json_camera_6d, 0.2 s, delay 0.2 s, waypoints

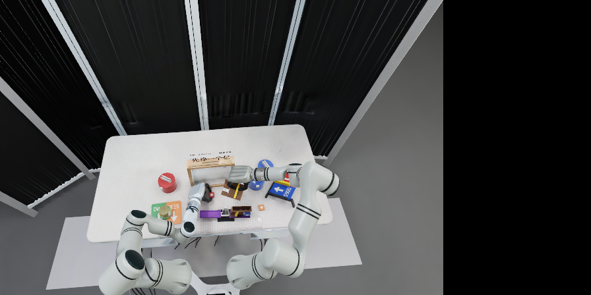R 72 192 1154, -8 87 49, -96 -20 20, 7, tips -13 100 101, -31 110 130, -29 87 77, -41 86 60, -60 81 54. L -55 247 1305, 80 23 55, -12 -83 54, 25, tips 16 95 110, 42 117 138, 36 84 80, 49 85 63, 64 81 53. Camera 1233, -1 -55 -83
{"right": {"position": [0.072, 0.192, 1.154], "rotation": [-0.269, 0.452, -0.851, -0.960, -0.200, 0.197], "gripper": 0.007, "thumb": [-0.013, 0.100, 0.101], "index": [-0.031, 0.110, 0.130], "middle": [-0.029, 0.087, 0.077], "ring": [-0.041, 0.086, 0.060], "little": [-0.060, 0.081, 0.054]}, "left": {"position": [-0.055, 0.247, 1.305], "rotation": [-0.581, 0.500, 0.642, -0.123, -0.834, 0.539], "gripper": 0.025, "thumb": [0.016, 0.095, 0.110], "index": [0.042, 0.117, 0.138], "middle": [0.036, 0.084, 0.080], "ring": [0.049, 0.085, 0.063], "little": [0.064, 0.081, 0.053]}}

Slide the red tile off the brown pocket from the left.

{"right": {"position": [0.072, 0.192, 1.154], "rotation": [-0.269, 0.453, -0.850, -0.960, -0.200, 0.197], "gripper": 0.000, "thumb": [-0.013, 0.100, 0.102], "index": [-0.031, 0.110, 0.130], "middle": [-0.029, 0.087, 0.077], "ring": [-0.041, 0.086, 0.060], "little": [-0.060, 0.081, 0.055]}, "left": {"position": [-0.054, 0.249, 1.305], "rotation": [-0.581, 0.501, 0.641, -0.119, -0.831, 0.543], "gripper": 0.038, "thumb": [0.017, 0.094, 0.113], "index": [0.042, 0.119, 0.139], "middle": [0.036, 0.084, 0.080], "ring": [0.049, 0.085, 0.063], "little": [0.064, 0.081, 0.053]}}
